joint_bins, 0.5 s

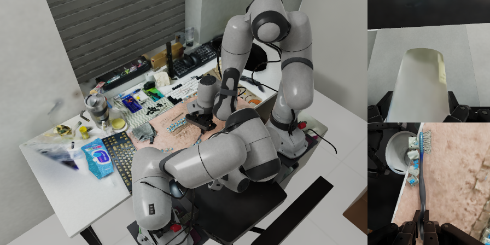R joints 41 19 2 -160 2 179 -70, 266 -118 22, 0 1 -100, 95 32 0, 9. L joints -120 60 26 -127 79 145 -1, 195 -32 -80, 84 -6 -53, 7 100 1, 80. Camera -364 530 1176, 49 -40 -77, -63 -78 0

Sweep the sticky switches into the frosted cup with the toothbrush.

137 124 127 120 131 133 135 0 130 129 127 132 125 127 133 114
